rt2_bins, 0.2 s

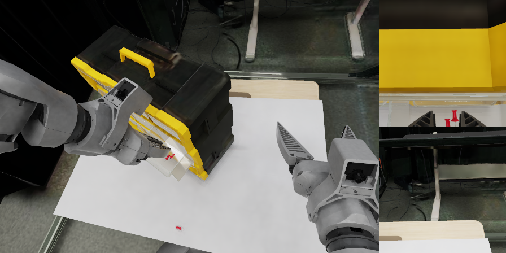R 514 -226 192, 90 1 -43, 0 -100 -2, 119. L 447 102 183, 29 -16 -94, -50 -87 0, 22. Base. Camera 258 -96 640, 47 26 -85, 17 -96 -20

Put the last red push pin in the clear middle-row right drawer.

0 128 128 128 128 128 128 2 125 130 161 128 128 128 207 128 128 128
